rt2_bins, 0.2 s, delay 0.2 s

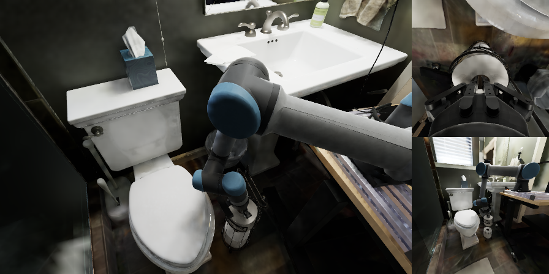R 342 -86 399, -26 -6 -96, 31 -95 -2, 11. Camera 565 273 1275, -11 -68 -72, -99 16 0

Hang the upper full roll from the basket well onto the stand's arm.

0 129 128 137 128 130 128 135
